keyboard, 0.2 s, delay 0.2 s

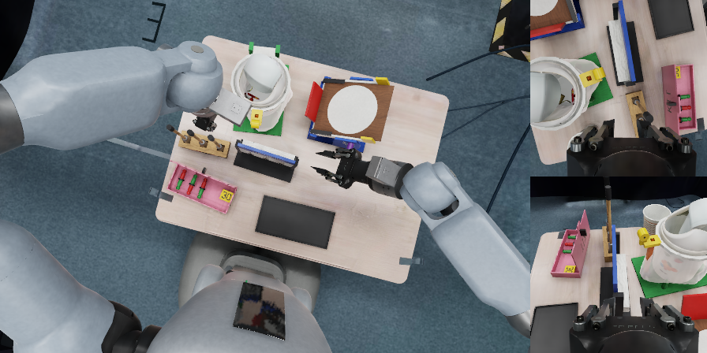R 128 917 81, -63 74 24, 35 -1 94, 34. L -110 848 172, 0 100 -1, -47 -1 -88, 31. Camera 1138, 0 100 5, 100 0 0

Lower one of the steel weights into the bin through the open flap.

L> a8 f1 s10
